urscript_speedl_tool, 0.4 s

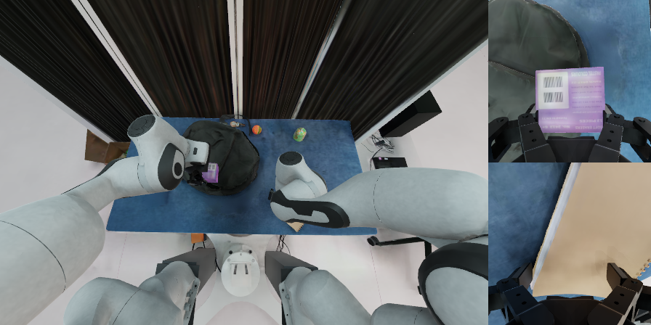R 193 825 111, 13 94 -33, 90 -25 -35, 85. L -141 669 219, 26 97 -2, -7 0 -100, 58. Camera 848, 1 93 36, 100 -1 0

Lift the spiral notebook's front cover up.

speedl(in_tool([-0.026, 0.044, 0.019, 0.00, -0.12, 0.01]), a=5) # right
rq_move(0) # right
speedl(in_tool([0.000, 0.000, 0.000, 0.00, 0.00, 0.00]), a=5) # left
rq_move(200) # left
